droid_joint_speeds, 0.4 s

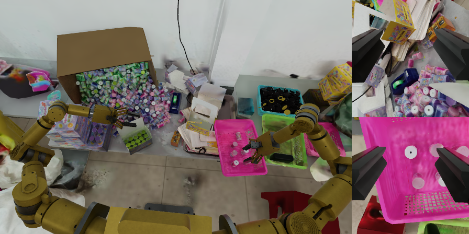R joints -6 24 37 -104 103 111 -33, 358 -388 265, 1 23 -97, 100 0 1, 54. L joints 30 37 -48 -93 -107 61 100, 489 210 295, 16 -87 -46, -53 32 -78, 54. Camera -6 -38 1243, 49 3 -87, 9 -100 2

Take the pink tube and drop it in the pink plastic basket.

done
